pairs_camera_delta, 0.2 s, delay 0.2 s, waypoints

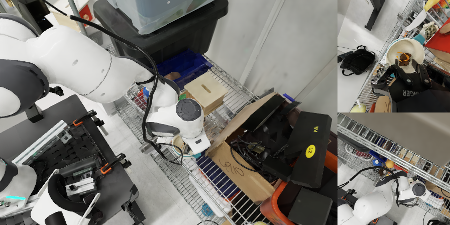R 91 130 857, 10 41 91, 29 -89 36, 53. Camera 855, 0 -51 -86

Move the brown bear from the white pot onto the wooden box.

position x=+6 y=+3 z=+22 rotation rx=+0.8 ry=-0.1 rz=-1.7 grip=+1
